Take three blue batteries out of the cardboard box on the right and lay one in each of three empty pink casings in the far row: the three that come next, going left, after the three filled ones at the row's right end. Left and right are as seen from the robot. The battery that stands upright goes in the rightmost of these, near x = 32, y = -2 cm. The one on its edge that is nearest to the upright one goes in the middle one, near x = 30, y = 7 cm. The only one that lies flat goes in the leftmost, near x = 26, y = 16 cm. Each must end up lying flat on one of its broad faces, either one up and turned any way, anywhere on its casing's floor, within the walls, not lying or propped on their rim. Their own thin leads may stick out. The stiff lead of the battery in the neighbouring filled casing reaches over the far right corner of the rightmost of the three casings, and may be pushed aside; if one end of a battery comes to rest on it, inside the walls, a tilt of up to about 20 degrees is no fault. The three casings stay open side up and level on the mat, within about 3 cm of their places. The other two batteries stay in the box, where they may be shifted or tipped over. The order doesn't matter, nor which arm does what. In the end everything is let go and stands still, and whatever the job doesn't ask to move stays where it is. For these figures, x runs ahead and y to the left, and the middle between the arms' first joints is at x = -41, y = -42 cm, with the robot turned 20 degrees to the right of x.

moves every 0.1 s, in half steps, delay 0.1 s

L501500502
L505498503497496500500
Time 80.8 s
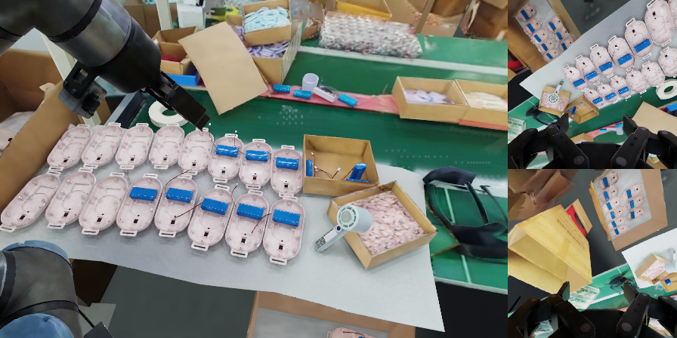C549 R604583228535587534428502569087 L475584354535587535429500571087

L512498505496492498500
L518494509493488498500
L525494511492484496500
L530490514489480496500
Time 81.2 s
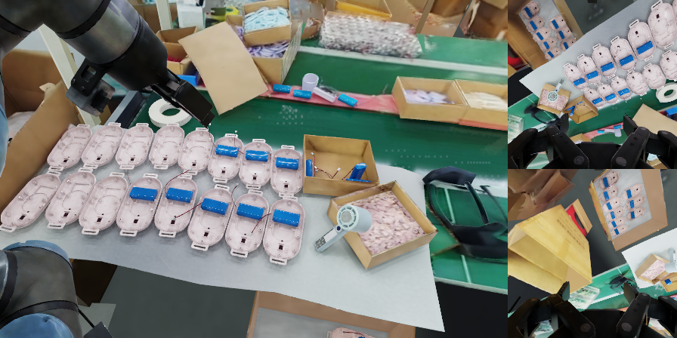C549 R604583228535587534428502569087 L477584355534588534426503567087

L535494517488474495500
L542492519485472494500
L548494522484468493500
L555494524482466494500
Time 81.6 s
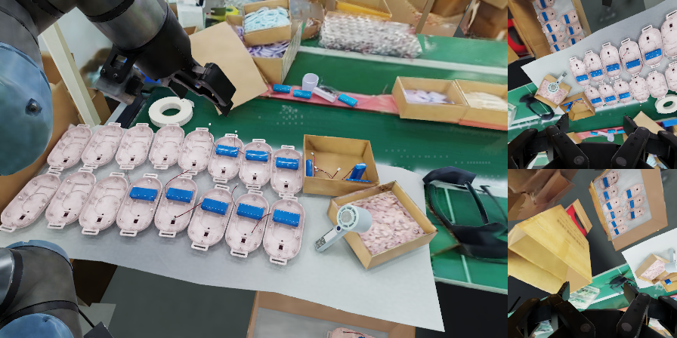C549 R604583228535587534428502569087 L482583358532589533417509555087

L559500529482462494500
L564502532482458494500
L568506534481456493500
L572508536479454494500
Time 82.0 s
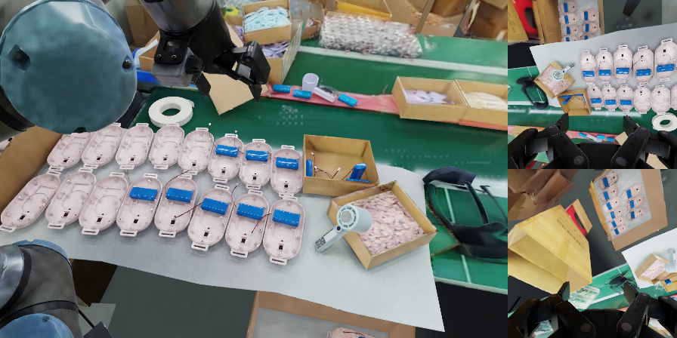C549 R604583228535587534428502569087 L494583364527592529406519530087

L577514535479452494500
L579518538479448494500
L583524540479446494500
L586528543479444497500
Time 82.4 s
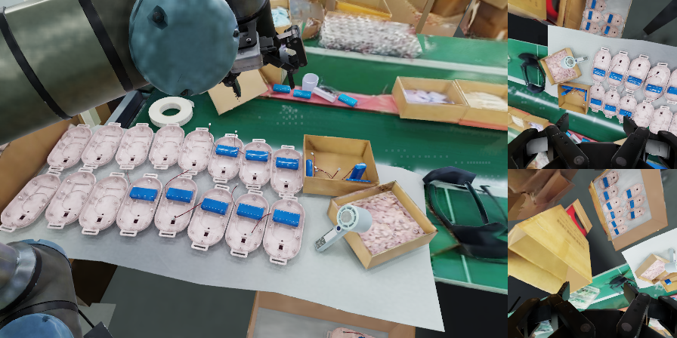C549 R604583228535587534428502569087 L508586370523594525403524497087

L586536543479444497500
L587542544482442497500
L587550544482442497500
L587554544482440497500
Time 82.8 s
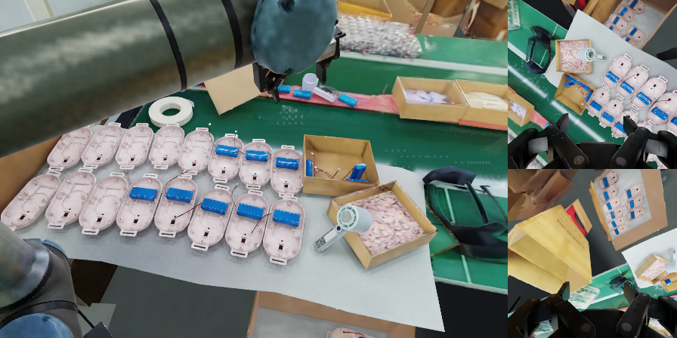C549 R604583228535587534428502569087 L524592378517597520412524460087

L586562543483440499500
L584568544483440499500
L581572544484440500500
L579576541486440502500
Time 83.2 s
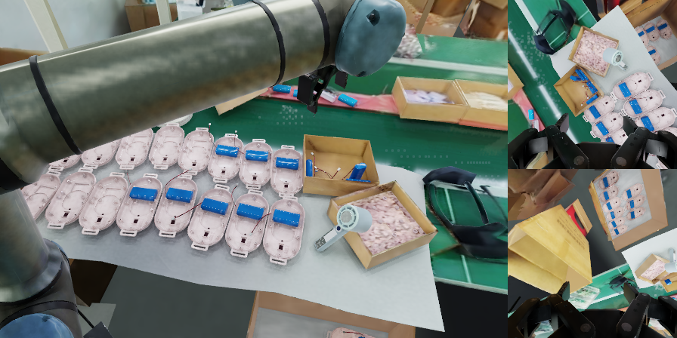C549 R604583228535587534428502569087 L539604386511598515434518428087

L575580539488440502500
L571586537488442502500
L568588534488444502500
L564588532490446503500
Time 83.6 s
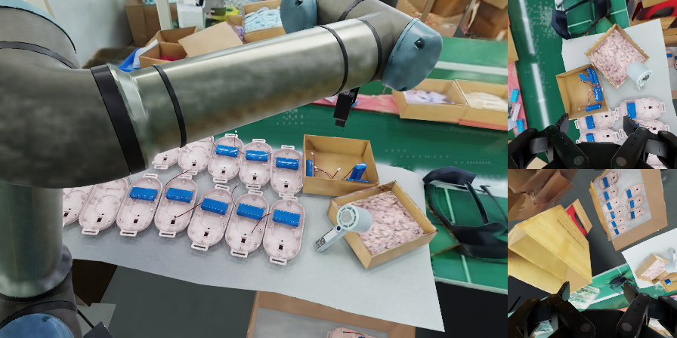C549 R604583228535587534428502569087 L553618393506599510465511407087

L557588530491448505500
L552590527494450505500
L548588525494452505500
L543586524495454504500
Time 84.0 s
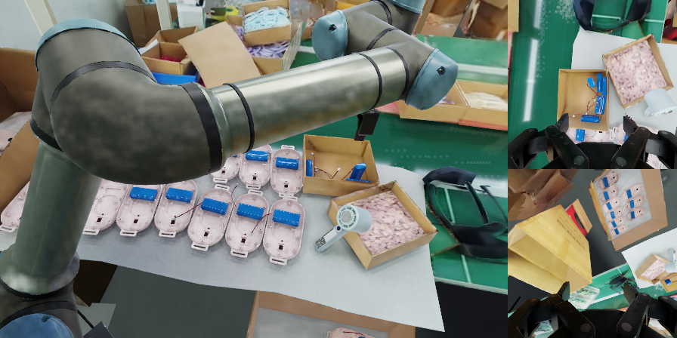C549 R604583228535587534428502569087 L562632398501600506493506400087

L538580520495456504500
L532576520495460504500
L530570517495464504500
L524566513495470504500
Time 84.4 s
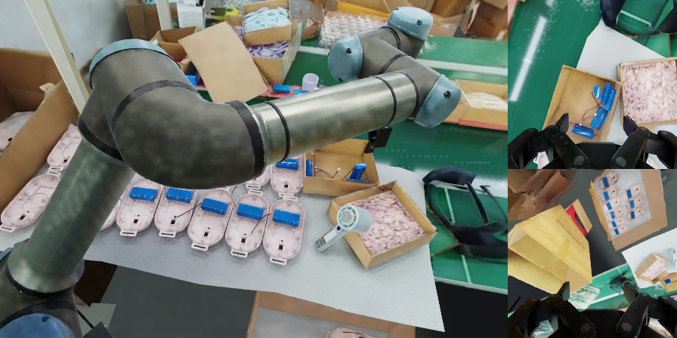C549 R604583228535587534428502569087 L570649402497600503523503403087

L519558510498472504500
L513548510498476504500
L512538508500482503500
L510528505498488501500
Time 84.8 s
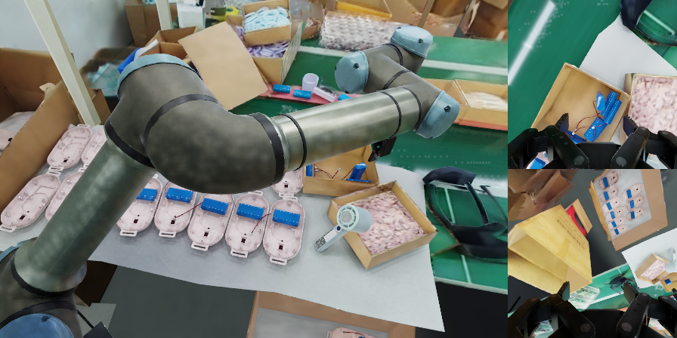C549 R604583228535587534428502569087 L573658403494600500538503408087

L505518503500492500500
L503508503
L501504502
hold
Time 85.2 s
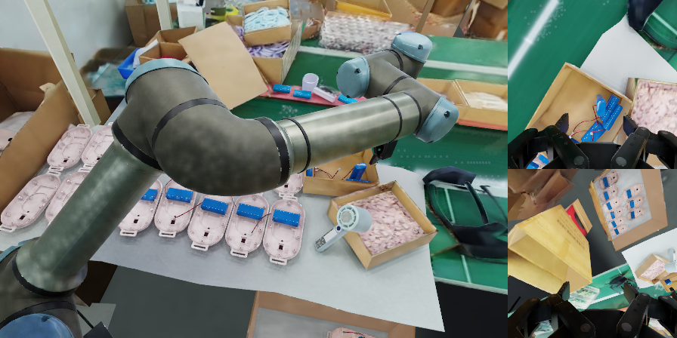C549 R604583228535587534428502569087 L574661404494600500544503410087

hold
hold
L505512496498502501460
L509520489498506501460
L516526484498508501460
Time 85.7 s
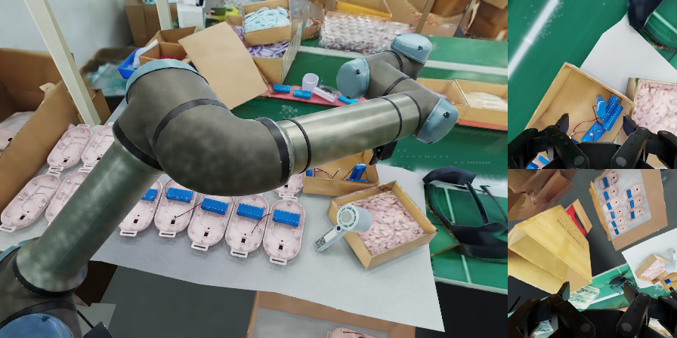C549 R604583228535587534428502569087 L575663404493600500543502410079

L516518484500506500463
L508524491500504500478
L502526496500502500488
L499532498
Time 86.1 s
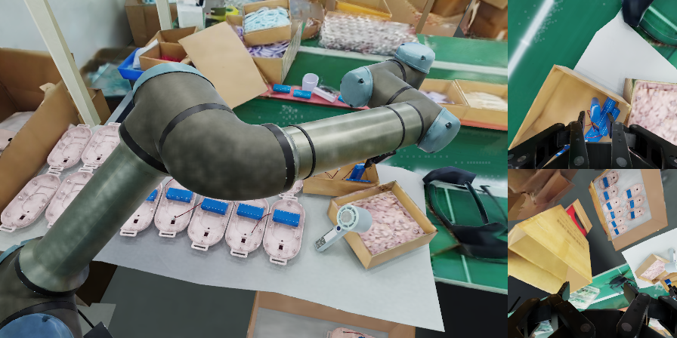C549 R604583228535587534428502569087 L577666402493600500541502409037

L499530498
L497530500
L497530500
L500522500
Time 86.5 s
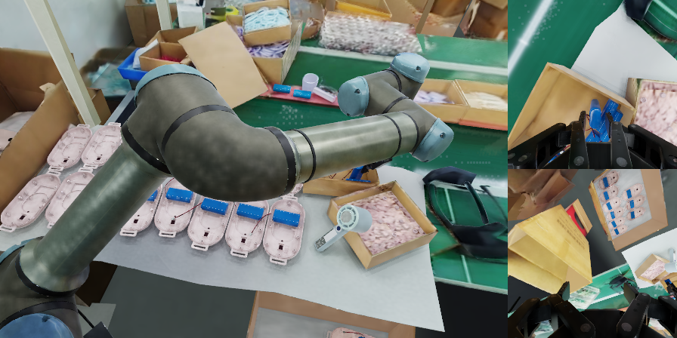C549 R604583228535587534428502569087 L576672402493600500540502408034

L500514500
L500506500500500500465
L500502500500500500465
L500500500500500500465
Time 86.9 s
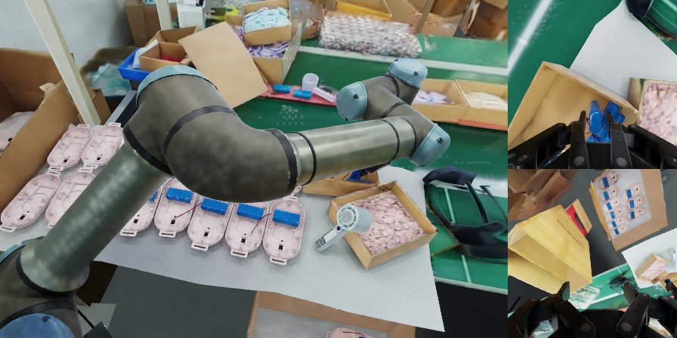C549 R604583228535587534428502569087 L576675402493600499540502408034

L500498500500500500480
L498488501500500500481
L494476502500500500481
L493466504
L494460505
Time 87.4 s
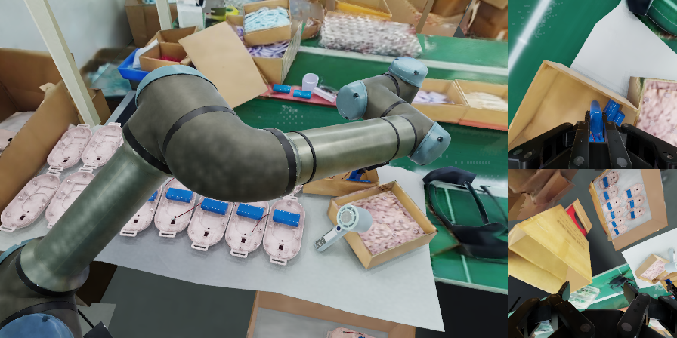C549 R604583228535587534428502569087 L576674402492600499540502408019

L497472503
L495472504510508499490
L494468505518516500490
L497474503517514501490
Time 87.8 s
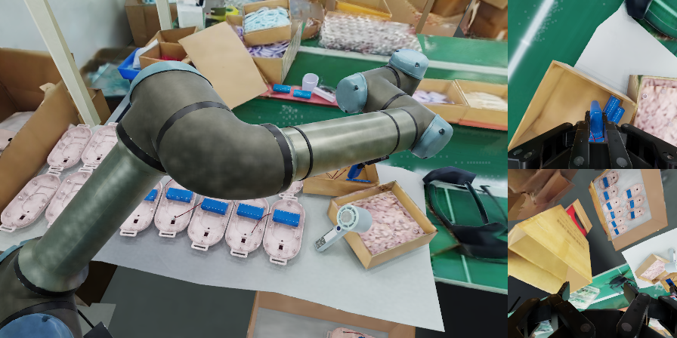C549 R604583228535587534428502569087 L574669402493600503538505408019

L498472501517516501490
L498472504521518500490
L497474503517516499490
L497474503517514499490
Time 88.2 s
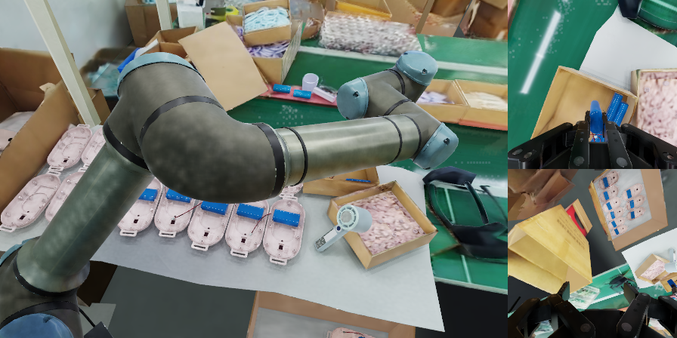C549 R604583228535587534428502569087 L573664403493599516528517405019

L497470503518516500490
L497474503517514501490
L498474501518516500490
L497472503521518500490
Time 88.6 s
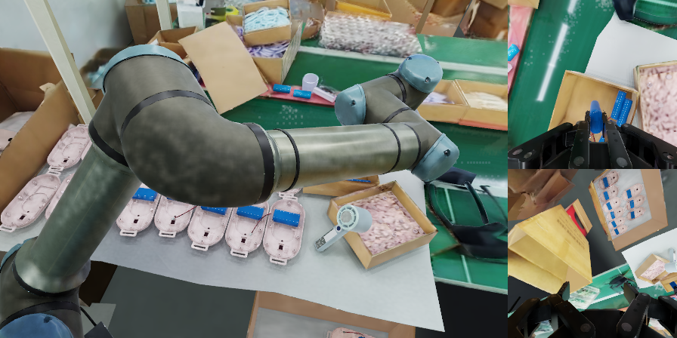C549 R604583228535587534428502569087 L573661404494596526519527406019

L496474501518516500490
L497472503517514501490
L497470503518516500490
L498474501517514501490
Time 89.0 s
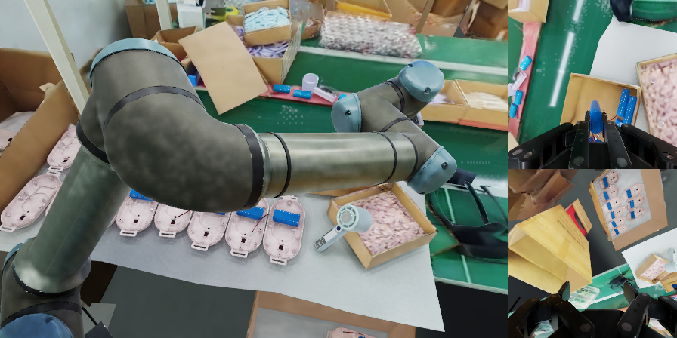C549 R604583228535587534428502569087 L572657405497593538510538408019

L497474503518516500490
L497472503521518500490
L496474501517516499490
L498472501516514500490
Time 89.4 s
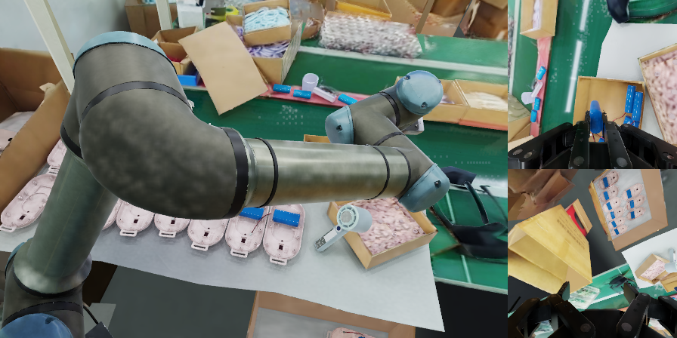C549 R604583228535587534428502569087 L571652405501587549500549413019

L497470503518516500490
L497474503517514501490
L500486500508506501490
L503496500
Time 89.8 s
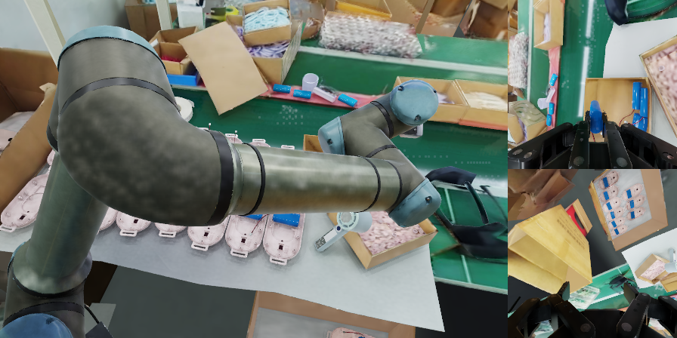C549 R604583228535587534428502569087 L570649406505582557493557418019

L502496499
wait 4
L486500512
L440512543497500500490
L371526586
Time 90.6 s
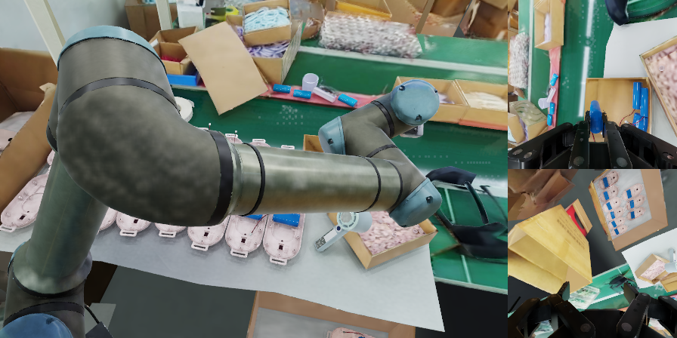C549 R604583228535587534428502569087 L569648407505582557493557418019

L300540617494498500490
L248544624
L210546612
L306528565
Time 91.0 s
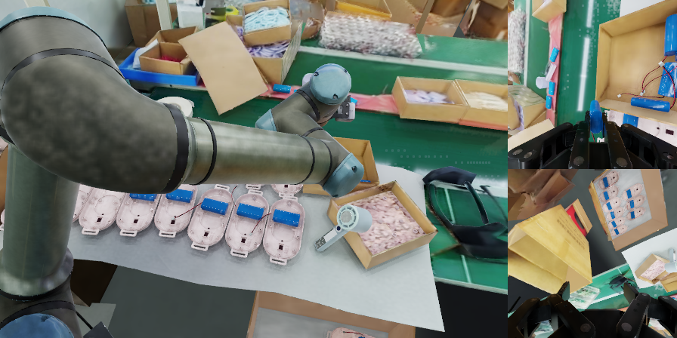C549 R604583228535587534428502569087 L533655426504583555493555417019

L296526547
L276526532
L298526527
L325518507502502499490
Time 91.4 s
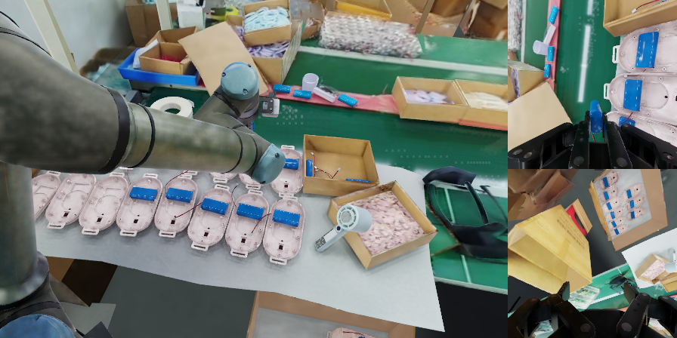C549 R604583228535587534428502569087 L497660435504583555493555417019

L332516493504502499490
L298518484
L379510484
L445504491
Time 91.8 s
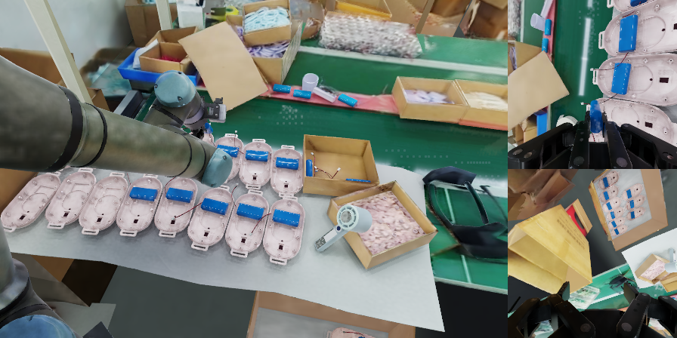C549 R604583228535587534428502569087 L464663435505582556493557418019

L486502496
hold
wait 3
L497512500
L496524498501498502490
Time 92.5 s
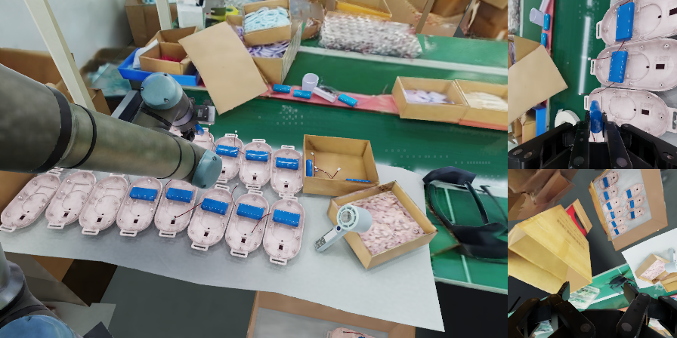C549 R604583228535587534428502569087 L457663434505582557493557418019

L496534498
L495536497
L496536498
L497526497
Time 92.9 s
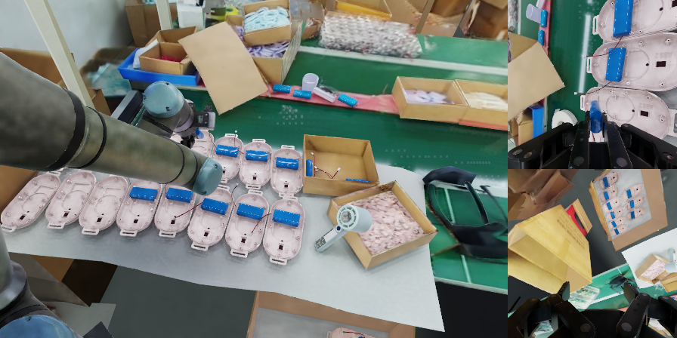C549 R604583228535587534428502569087 L457668433504582557493557418019

L499522498
L499522498
L500522500
L500516500
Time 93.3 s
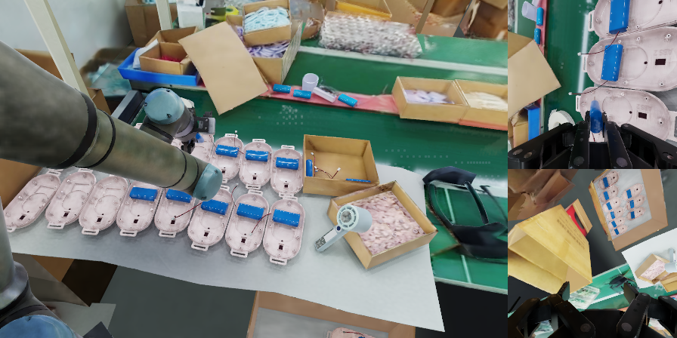C549 R604583228535587534428502569087 L456672433504582557493557418019

L500508500500498500514
L500506500500498500513
L499512490500498500513
L499520480500500500507
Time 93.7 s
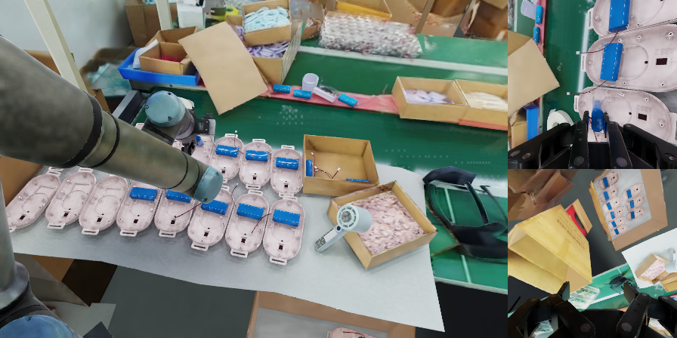C549 R604583228535587534428502569087 L456674433504582557494557418028

L499518483
L499516483
L499518480
L498524473
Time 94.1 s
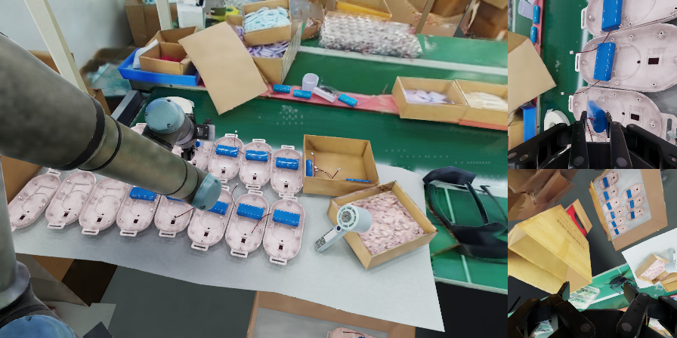C549 R604583228535587534428502569087 L456676431504582558494558419031

L498524473
L499516483
L499516483
L500518482
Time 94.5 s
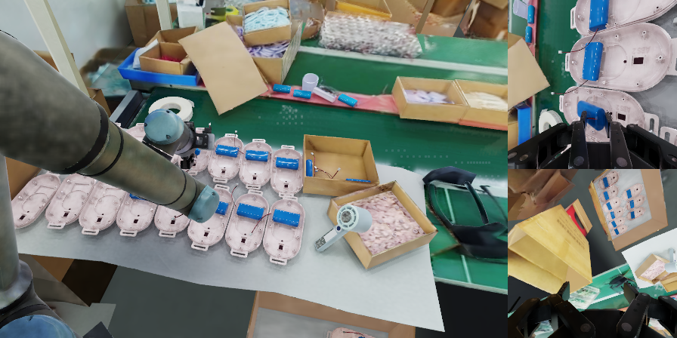C549 R604583228535587534428502569087 L456679426504582558494558418031

L500516482
L500508484
L498500486
L498490486
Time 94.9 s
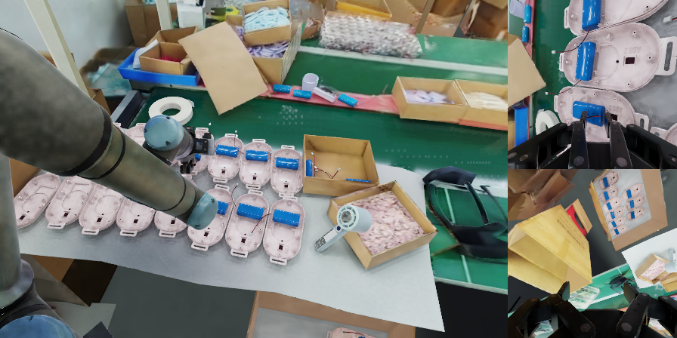C549 R604583228535587534428502569087 L456681424504582557494558418031

L499480490
L500474494483500501514
L500472494466500503514
L502468499454500502514
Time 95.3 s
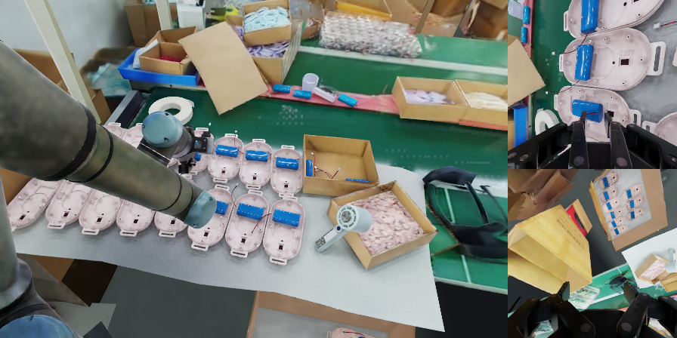C549 R604583228535587534428502569087 L455678421503585552494553415037

L500468497454500502500
L499468498456500503500
L499466498456500503500
L500468497456500503500
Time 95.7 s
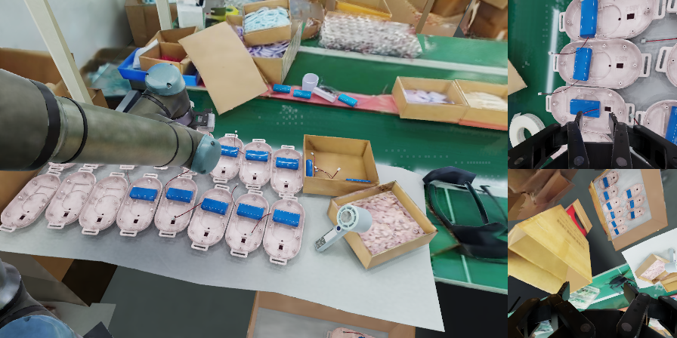C549 R604583228535587534428502569087 L456673421502596529493529405045

L500468497454500502500
L500482497470500502500
L499494498487500500500
L499504498
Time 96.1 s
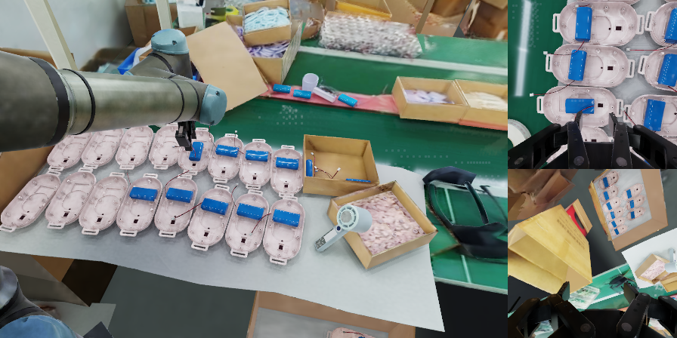C549 R604583228535587534428502569087 L456667420501600503493503400045

hold
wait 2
L508500504
L533498511497500500500
L572494523494500500500
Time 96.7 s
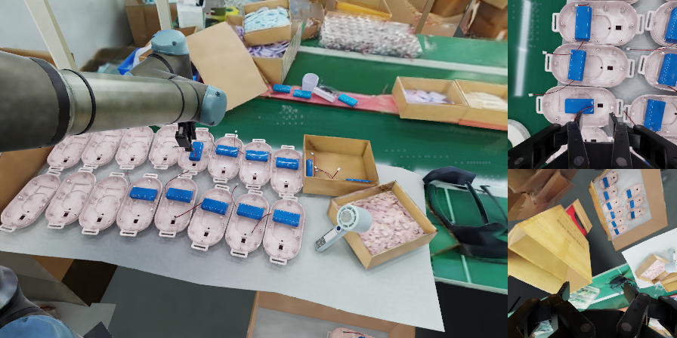C549 R604583228535587534428502569087 L456667421501600503493503400045

L612492531492500499500
L645490532489500499500
L675490527486500499500
L696490518484500500500
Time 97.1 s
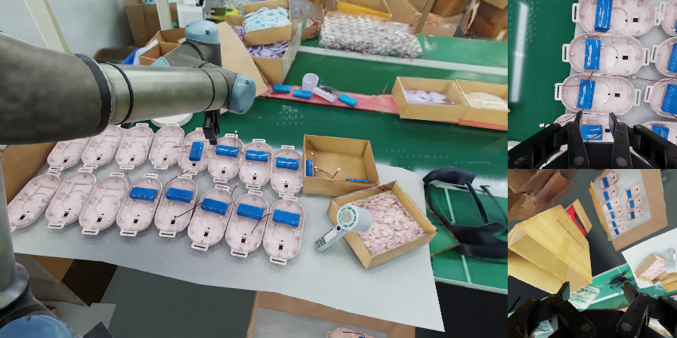C549 R604583228535587534428502569087 L477666426501600497493498400045

L713494504483500501500
L720496487484500503500
L723500469483500504500
L717502450484500506500
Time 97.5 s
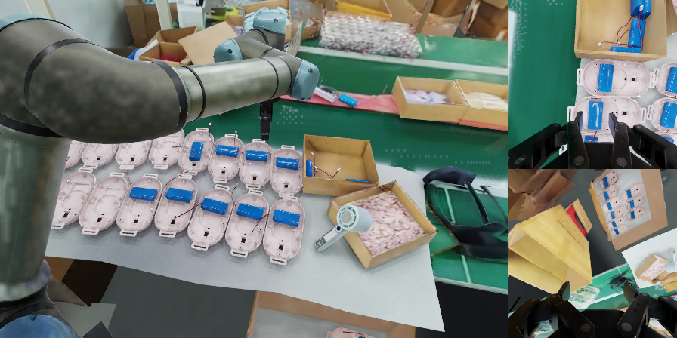C549 R604583228535587534428502569087 L515664426500599487493487401045

L706504434482500507500
L688506422485500507500
L665508416486500509500
L639510417489500509500
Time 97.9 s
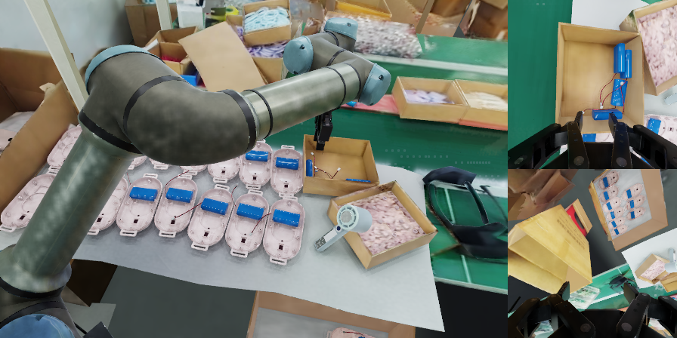C549 R604583228535587534428502569087 L548664416496598478494478403045

L609510424491500508500
L580510440494498505500
L546506461
L521504482
